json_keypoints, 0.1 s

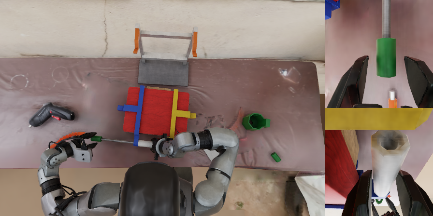R 143 29 85, 6 47 -88, -100 7 -3, 24. L 156 267 69, 39 -58 -72, -86 5 -51, 43. Camera 158 2 860, 17 -1 -98, 4 -100 2
{"right": {"points": [135.6, -28.2, 190.0, 164.8, 27.2, 85.3, 120.8, 30.3, 83.9]}, "left": {"points": [108.6, 335.7, 154.6, 128.9, 268.1, 52.6, 182.6, 264.9, 84.6]}}

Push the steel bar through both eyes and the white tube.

{"right": {"points": [135.6, -28.1, 190.1, 152.8, 27.9, 84.9, 132.9, 29.3, 84.2]}, "left": {"points": [109.3, 333.2, 151.8, 129.4, 265.1, 50.1, 183.7, 262.2, 82.5]}}
